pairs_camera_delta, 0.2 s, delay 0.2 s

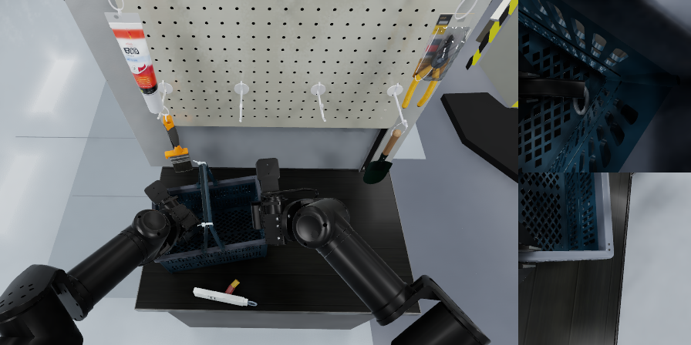R 9 94 881, -11 0 99, 98 -17 11, 11. L -209 179 979, -7 36 93, 72 -63 30, 20. Camera 950, 0 -52 -86

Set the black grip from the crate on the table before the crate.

R: position x=+0 y=+0 z=+0 rotation rx=-0.1 ry=+0.0 rz=-0.1 grip=-11 | L: position x=+1 y=-3 z=-5 rotation rx=+0.0 ry=+0.0 rz=+0.0 grip=-20
